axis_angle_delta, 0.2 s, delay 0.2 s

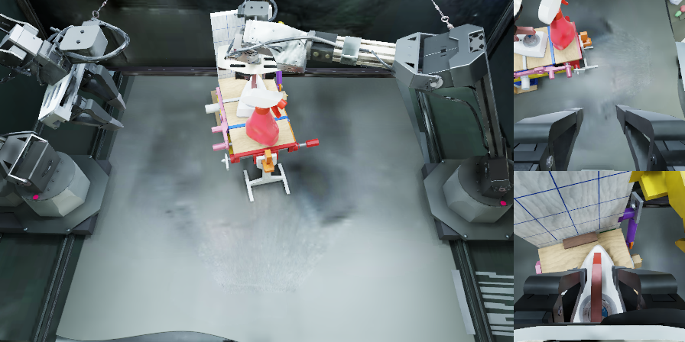R 232 22 181, 52 -1 -86, -3 -100 -1, 26. L -5 247 317, 1 -60 -80, -100 -1 0, 34. Camera -428 0 810, 54 2 -84, 2 -100 -1

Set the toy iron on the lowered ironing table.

right position: -0.9 -0.7 6.0; rotation: 0.58 0.75 -0.32 8.0; gripper: 2.6
left position: 0.0 0.0 0.0; rotation: 0.85 0.51 0.16 0.1; gripper: 3.5
